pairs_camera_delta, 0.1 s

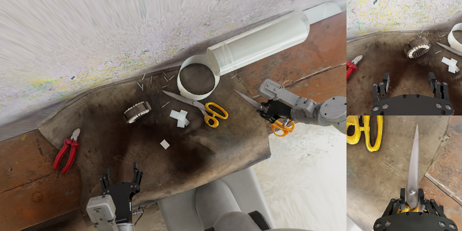R 311 -25 707, -31 -11 95, 52 -85 7, 22. L -140 149 553, -16 -76 63, 98 -21 0, 69. Camera 767, 0 -8 -100

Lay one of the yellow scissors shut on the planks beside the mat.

R: position x=+52 y=-35 z=+10 rotation rx=+0.4 ry=+0.5 rz=+0.4 grip=-22
